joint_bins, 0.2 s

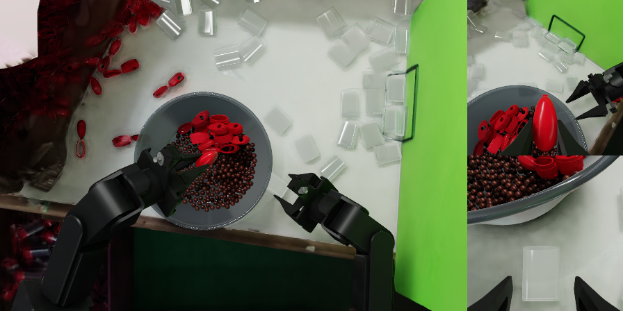R joints -35 10 3 -56 -19 57 49, 565 -129 47, 40 63 -66, 80 -59 -7, 49. L joints 57 -17 -35 67 64 -25 -61, 608 35 279, 38 -77 -52, -82 -54 20, 18. Camera 563 -22 1298, 6 0 -100, -2 -100 0

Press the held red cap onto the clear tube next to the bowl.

128 128 128 128 128 128 128 125 128 128 129 128 128 128 127 28
